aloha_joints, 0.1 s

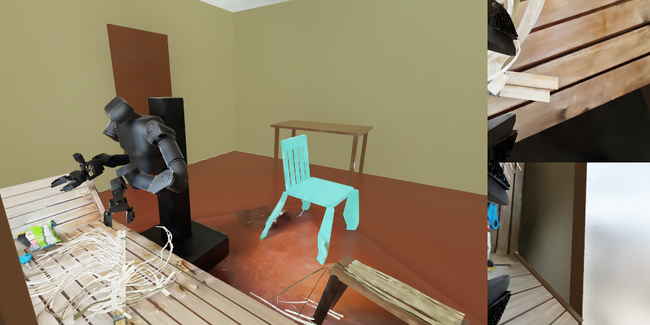R joints 44 -9 -6 -150 -10 24 3, 382 -230 265, 97 12 -23, 13 -99 1, 82. L joints -34 53 -80 -142 -28 61 -67, 219 88 88, -5 -26 -97, -93 37 -5, 71. Camera 802 1329 790, -77 -57 -28, -59 81 0
[-0.599, 0.924, -1.395, -2.487, -0.494, 1.059, -1.174, 0.86, 0.763, -0.161, -0.110, -2.614, -0.183, 0.413, 0.044, 1.00]

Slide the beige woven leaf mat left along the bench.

[-0.640, 0.887, -1.449, -2.422, -0.517, 1.011, -1.212, 0.85, 0.763, -0.161, -0.110, -2.614, -0.183, 0.413, 0.044, 1.00]
